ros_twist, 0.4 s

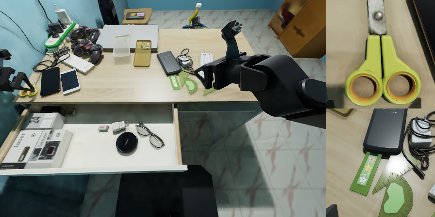R 519 -110 153, 71 41 -57, 50 -87 0, 70. L 525 588 40, 18 3 -98, 4 -100 -2, 76. Base. Camera 220 26 423, 50 0 -87, 1 -100 0

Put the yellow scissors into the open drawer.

right_twist: {linear: {x: 0.000, y: 0.000, z: 0.000}, angular: {x: 0.00, y: 0.00, z: 0.00}}
right_gripper: {position: 0.072}
left_twist: {linear: {x: 0.006, y: 0.012, z: -0.010}, angular: {x: 0.00, y: -0.03, z: 0.01}}
left_gripper: {position: 0.077}
cmd_vel: {linear: {x: 0.000, y: 0.000}, angular: {z: 0.000}}
